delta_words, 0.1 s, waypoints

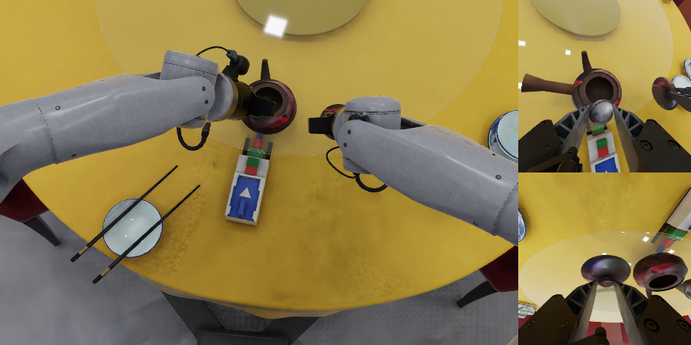R 154 801 371, -1 87 50, -100 0 -3, 23. L -6 808 397, 38 86 33, 90 -26 -36, 34. Camera 940, 0 95 31, 100 0 0

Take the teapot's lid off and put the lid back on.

R right 1 near 1 tipaway 0 close 12 L right 21 up 34 away 35 tipaway 5 cw 11 tipleft 7 close 12
